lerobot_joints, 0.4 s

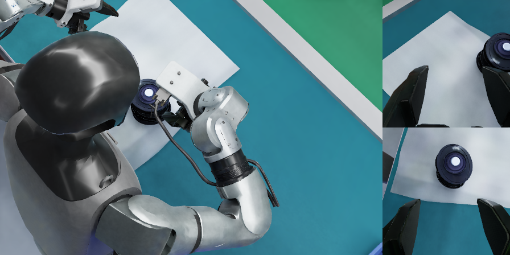R joints -64 -29 42 -27 2 63 74, 208 40 178, -14 59 -79, 97 24 1, 54. L joints 29 66 31 -18 -45 19 -47, 216 248 159, 59 -53 -61, -67 -74 0, 54. Camera -51 -319 1230, 22 27 -94, 78 -63 0
{"right_j1.pos": -63.9, "right_j2.pos": -28.7, "right_j3.pos": 41.9, "right_j4.pos": -26.7, "right_j5.pos": 2.3, "right_j6.pos": 63.3, "right_j7.pos": 74.3, "right_grip.pos": 66, "left_j1.pos": 28.7, "left_j2.pos": 66.2, "left_j3.pos": 31.2, "left_j4.pos": -18.0, "left_j5.pos": -44.8, "left_j6.pos": 19.2, "left_j7.pos": -47.2, "left_grip.pos": 66}

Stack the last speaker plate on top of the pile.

{"done": true}
